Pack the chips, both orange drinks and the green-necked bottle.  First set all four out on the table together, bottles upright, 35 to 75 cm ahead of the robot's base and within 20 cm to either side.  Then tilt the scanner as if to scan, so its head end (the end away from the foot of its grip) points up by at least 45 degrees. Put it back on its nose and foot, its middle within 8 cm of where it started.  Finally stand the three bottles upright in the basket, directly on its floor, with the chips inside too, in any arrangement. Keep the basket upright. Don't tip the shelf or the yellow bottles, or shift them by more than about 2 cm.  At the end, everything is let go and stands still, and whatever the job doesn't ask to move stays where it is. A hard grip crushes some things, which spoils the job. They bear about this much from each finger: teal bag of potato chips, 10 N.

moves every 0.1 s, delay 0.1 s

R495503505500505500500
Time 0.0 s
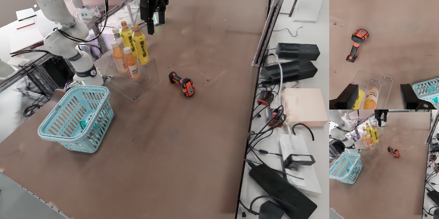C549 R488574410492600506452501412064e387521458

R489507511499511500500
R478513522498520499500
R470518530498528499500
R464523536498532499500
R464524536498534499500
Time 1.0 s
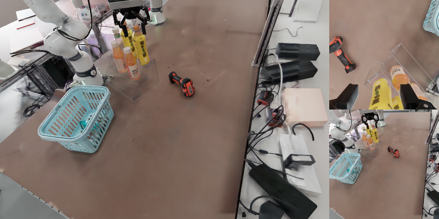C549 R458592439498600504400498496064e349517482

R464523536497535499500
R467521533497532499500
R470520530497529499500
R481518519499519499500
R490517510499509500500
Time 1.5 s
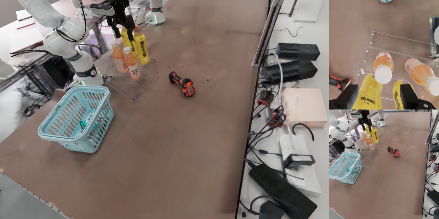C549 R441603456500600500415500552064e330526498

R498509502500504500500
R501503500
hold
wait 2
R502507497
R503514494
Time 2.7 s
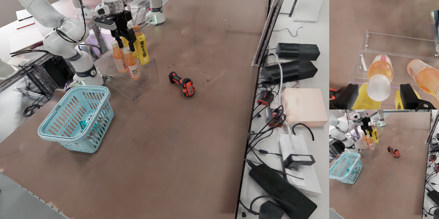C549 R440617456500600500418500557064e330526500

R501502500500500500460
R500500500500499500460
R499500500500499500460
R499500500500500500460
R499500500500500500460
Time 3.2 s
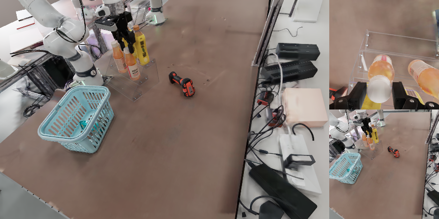C549 R441618456500600500418500557040e331526500

R499500500500500500462
R499500500500500500462
R499491500500500500461
R499481500
R499462495
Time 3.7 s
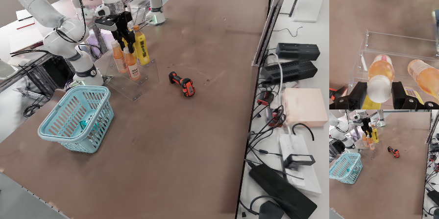C549 R441617456500600500418500557039e330526500

R498452491
R496461488
R496475488
R498491492
R500495496
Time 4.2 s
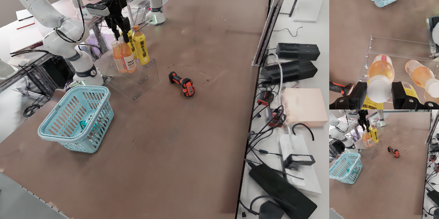C549 R439601452500600500418500557039e330527501

R501498500
R500497500
R500497500
R500497500
R500497500
R500497500
R500497499
hold
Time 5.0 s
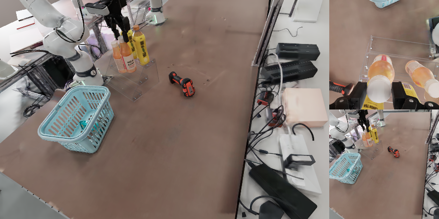C549 R439600451500600500418500557039e330527501

hold
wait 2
R494502494
R487505488
R479512472
R476517462
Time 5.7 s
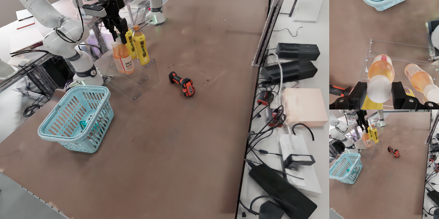C549 R436601447500600500418500557039e330527500

R486524449
R496528445
R510529443
R516529445
R524526448
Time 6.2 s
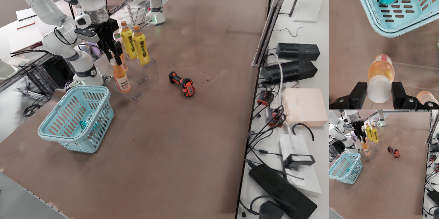C549 R432614420500600500418500557039e339522494

R528526450
R530525453
R531523456
R527521464
R523520471
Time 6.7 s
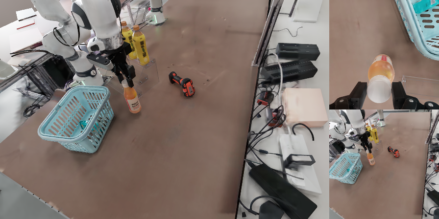C549 R447628396500600500418500557039e362515472

R514520482
R508519490
R503514497
R501510499
R500504500
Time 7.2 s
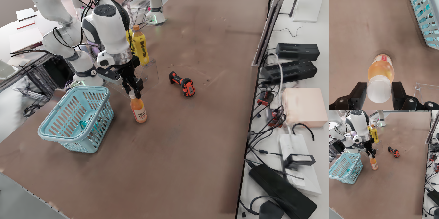C549 R452637388500600500418500557039e372517462

hold
hold
hold
R500501500500500500525
R500501500500500500525
R500492501500500500525
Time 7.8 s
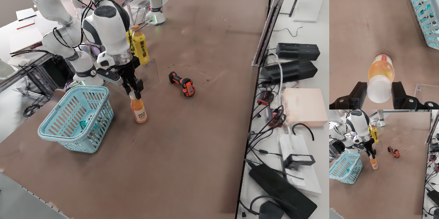C549 R452638388500600500418500557042e371517462

R499484503501500500520
R493471515502500500513
R490465526502499499506
R484469543502498499500
R480478555503498499500
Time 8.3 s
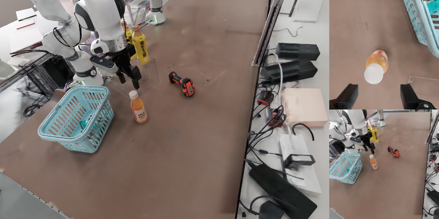C549 R450625395501600501417500556064e364516470

R478486559503499498500
R478486558503499498500
R477487559503498498500
R478488559503498499500
R477488558503499498500
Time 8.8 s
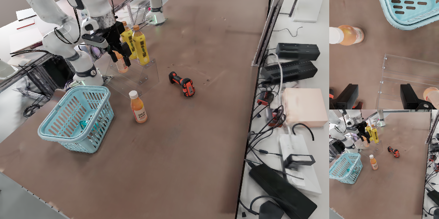C549 R438615425504600506415500553064e341520491

R478487558503499498500
R477487558503498498500
R478487558503498499500
R478487557503499499500
R478487557503499499500
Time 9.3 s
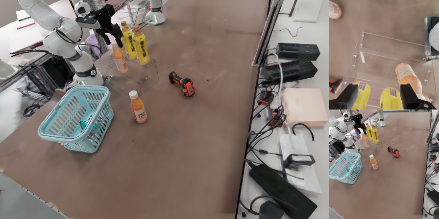C549 R427607455507599511413500550064e318536505

R480490551503499499500
R484492544503499499500
R490501527
R494508516
R498509506
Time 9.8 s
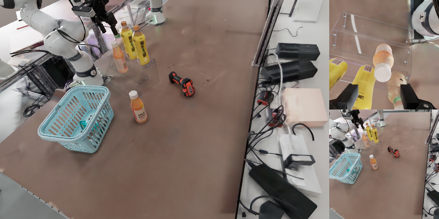C549 R418602476508599515412500548064e303551508

R500504503
hold
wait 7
R501509500
R501518500
R501528500
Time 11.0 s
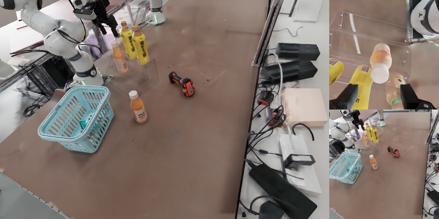C549 R418606477508599515412499548064e302553509

R501531500
R501525500500499498460
R501517500500499499460
R500506500500500499460
R500501500500500500460e501503506
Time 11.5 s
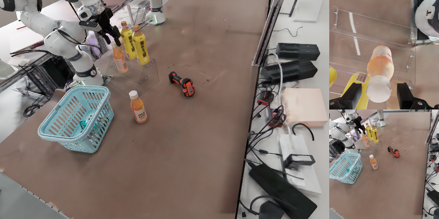C549 R418618477508598516412500548051e301555509

R500499500500500500460e502503506
R500500499499500500460
R500500499499500500462
R499500499500500500462
R499500499500500500462
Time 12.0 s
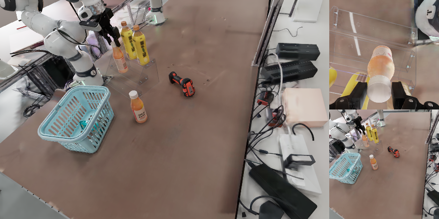C549 R418618477508598515412500548038e301555510

hold
R499493499
R499487499
R500473499
R500465499
R500470498
R500479496
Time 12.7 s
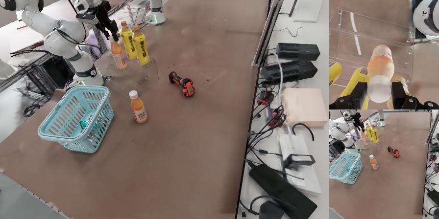C549 R418609478509598515412500548038e302554510

R500490497e506497505
R500494498e504500505
R500497499
R501498500
R501497500
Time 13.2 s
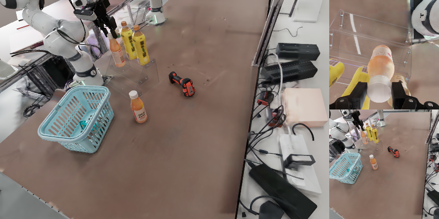C549 R418605477508599515412500548038e304553511

R501497500
R501497500
R501497500
R501497500
R500498500
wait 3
R503499490
R506498481
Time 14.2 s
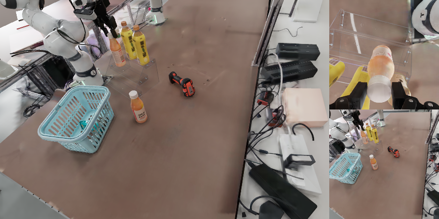C549 R419605477508598515412500548038e305551511

R513497461
R517497450
R521496440
R523495439
R525494439
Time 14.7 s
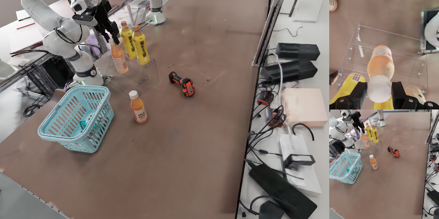C549 R427604453509598515412500548038e320536507

R526495440
R529496442
R533495444
R535496460
R535498474
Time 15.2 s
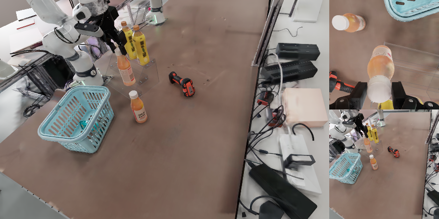C549 R442602423509598516412500548038e343519489

R530514490
R527529495
R519550499
R515558499
R507555500
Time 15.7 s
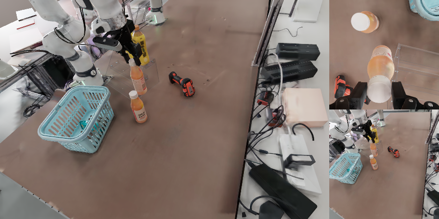C549 R455616417508598516412499548038e357515477

R505546500
R503532501
R502526502
R502517502
R501511501
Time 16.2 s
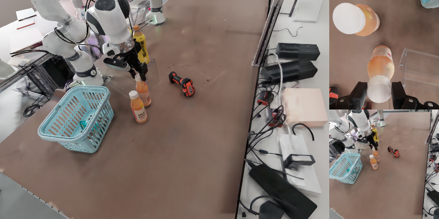C549 R457636417508598516412500548038e364515471

R501504501
R501502502
R501501502
R501501502
R501501502
R501501502
hold
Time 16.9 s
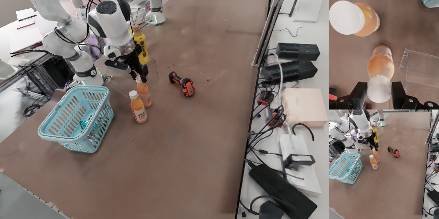C549 R457638417508598515412500548038e365515470

hold
hold
R500501501500500500526
R500501501500500500526
R499491501500500500526
R499481500500500500520
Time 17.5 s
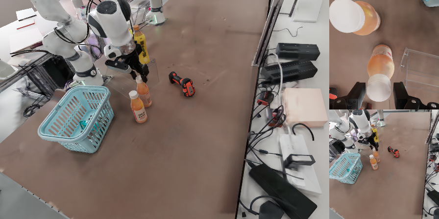C549 R457638418509598515412500548047e364515471

R496459504500499500514
R493447508500499501507
R488441520499498502500
R485443528498496502500
R482451539497495502500
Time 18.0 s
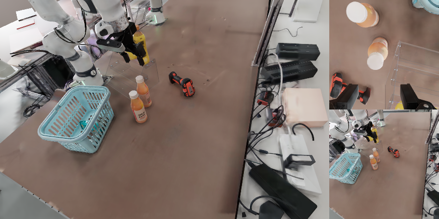C549 R455614424508599515411501545064e353516481

R478456543497494502500
R475466549497493502500
R475471551497493501500
R474477555497493501500
R474479557497493501500
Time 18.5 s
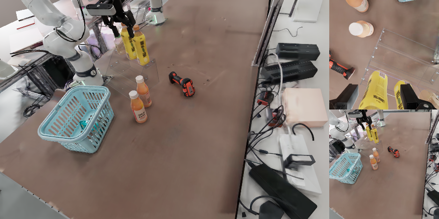C549 R444594449505599510406501533064e333524495

R473482557497493502500
R474484557497493502500
R474484557497493502500
R474484558496493501500
R474491556497493501500
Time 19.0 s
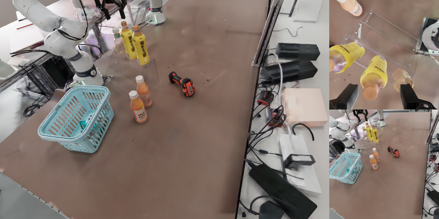C549 R430584481502600505402501518064e316535501

R475499554497493501500
R482517539498495501500
R488529527498497501500
R495532511
R499525504
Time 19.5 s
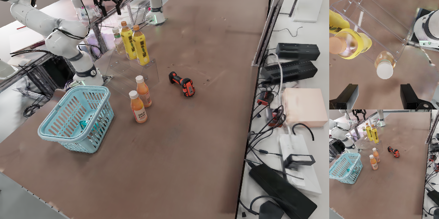C549 R421591503500600500400500508064e305544501

R499511500
R499503499
hold
hold
hold
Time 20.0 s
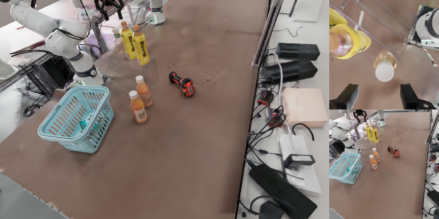C549 R421595503500600500400500508064e304546501

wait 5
R498509497
R495517494
R495528493
R496531496
R498526499
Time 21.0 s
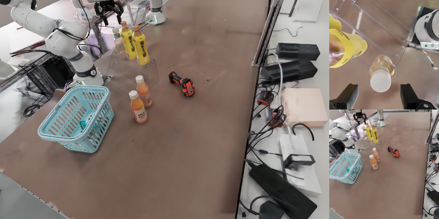C549 R418603501500600500400500508064e302549501

R500518500
R501508502500500500460
R501504501500500500460
R502501501500500499460
R502501501500500499460
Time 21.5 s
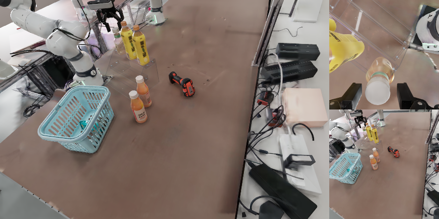C549 R418609500500600500400500508051e300551501

R501501501500500500460
R500501501500500500460
R500501501501500500461
R500501501501500500461
R500501501
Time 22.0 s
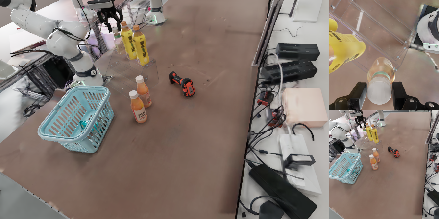C549 R418609500500600500400500508040e300551501

R500501502
R500501502
R500501502
R500501501
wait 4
R500491501
R500481501
R500456500
R500439498
R502428496
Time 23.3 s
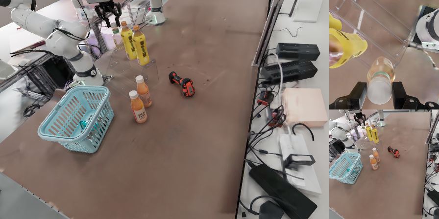C549 R418598501501600501400501508040e301549501

R503428493
R505428490
R505428487
R509434481
R511440477
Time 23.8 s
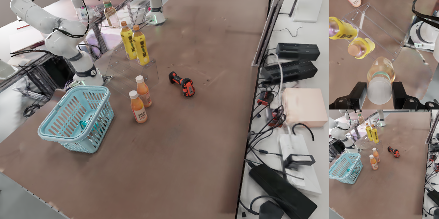C549 R420562497501600501400501508040e312537499

R511459478499501501490
R508474481
R504490489
R501495495
R499497499
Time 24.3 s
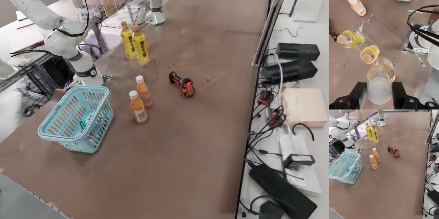C549 R425548489500600501400500509040e323529496

R500497499
R500497498
R500498498
hold
hold
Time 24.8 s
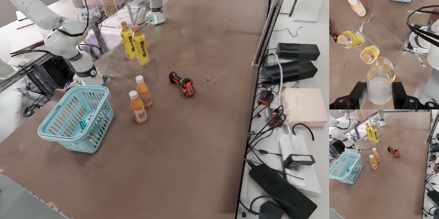C549 R424547489500600500400500509040e323528496

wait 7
R500491498
R501482497
R504484487500501500490
R508493478
R512515464500501500490
R515529458
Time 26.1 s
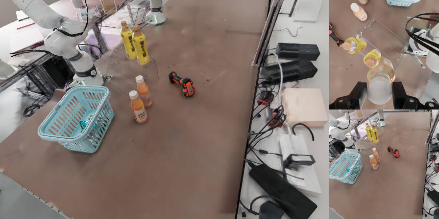C549 R427542482500600500401500511040e327526494

R515541453500501500490
R514542452499502499490
R512541451
R512542451500501499490
R510543451500502500490
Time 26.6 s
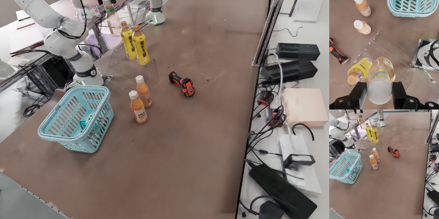C549 R434562456500600500401500514040e328525493

R509542450
R506541451500501499490
R504541451
R501543451500501500490
R500544452
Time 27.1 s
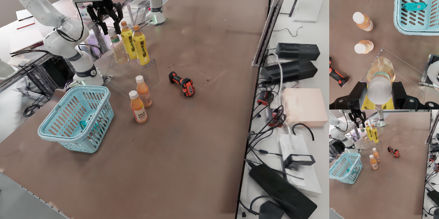C549 R437585429500600501401500517040e334522489

R500549459499501499490
R500553464
R499560474
R500561478500501500490
R501561485
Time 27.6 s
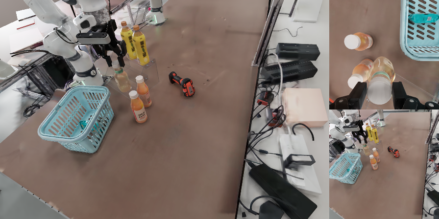C549 R436613410500600500402500519040e344518482

R501560489
R501553494
R500546496
R500533499
R500526500
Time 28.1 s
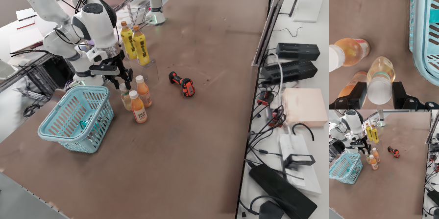C549 R436641405499600501402499520040e355515473

R500516501
R500511501
R500504501
R500502502
R500502502
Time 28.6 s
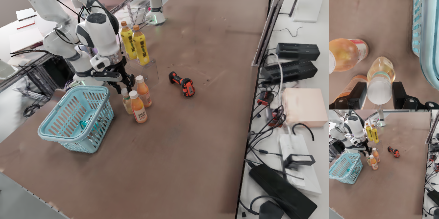C549 R437647405500600500402500520040e359515470

R500502502
R500502502
R500502502
R500502502
R499502502
R499502502
R499502502
R499502502
R499502502
R500502502
R500502502500500500524
R500502502500500500524
R499492502500500500524
R499480500500500500519
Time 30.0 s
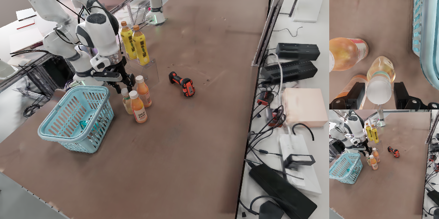C549 R437648405500600500402500520048e358515471

R494459497500496500512
R489449495500491501505
R476454488500483500500
R468466483499476500500
R458486476499469500500
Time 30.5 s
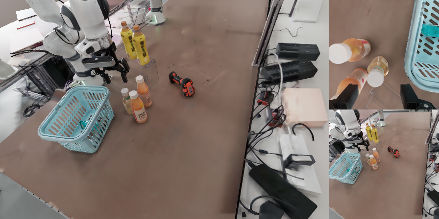C549 R431628402501600499400501499064e347517478

R455496475498464500500
R453508474499464499500
R453513474498464498500
R454517474498463499500
R455517473498463499500
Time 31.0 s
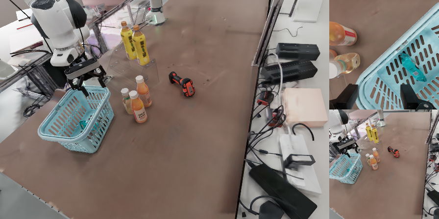C549 R407629388504600498423502436064e336519479

R456519474499464499500
R456521474499465499500
R466532479499473500500
R476539484499481500500
R490536492499490500500
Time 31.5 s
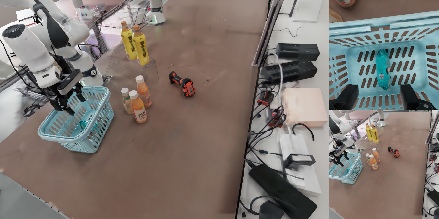C549 R386643376507600499473501404064e332520473

R496527496499497500500
R499511499
R499503499
R499498498
hold
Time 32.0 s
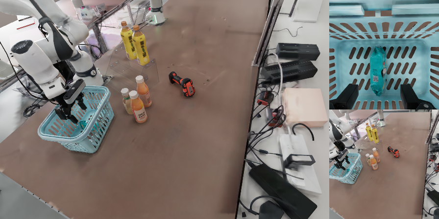C549 R385652375506600498479499402064e337519466

hold
hold
hold
R501508501
R502518503
R504534504500501500500
